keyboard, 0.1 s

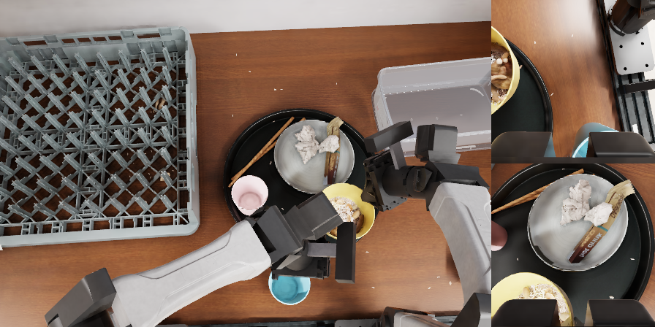R 234 806 235, -44 83 34, 84 24 49, 2. L 69 793 99, 38 91 -12, -14 -8 -99, 5. Camera 902, -2 93 36, 100 2 0

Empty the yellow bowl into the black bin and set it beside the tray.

R> r2 w1 x2 L> x5
